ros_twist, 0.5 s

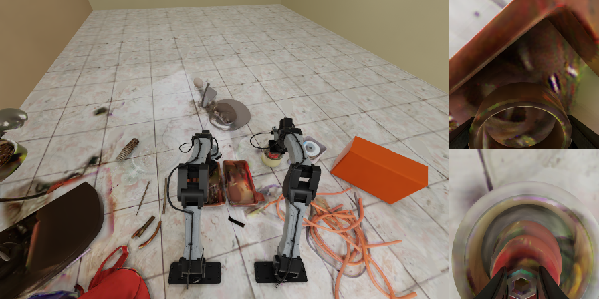R 548 -227 89, 38 2 -93, 3 -100 -1, 23. L 443 147 46, 1 1 -100, -61 -79 -1, 63. Camera -66 76 841, 64 -3 -77, -1 -100 3

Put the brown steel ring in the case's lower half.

right_twist: {linear: {x: -0.002, y: 0.000, z: -0.004}, angular: {x: 0.01, y: 0.00, z: 0.00}}
right_gripper: {position: 0.000}
left_twist: {linear: {x: -0.003, y: -0.001, z: -0.003}, angular: {x: 0.00, y: 0.00, z: 0.00}}
left_gripper: {position: 0.023}
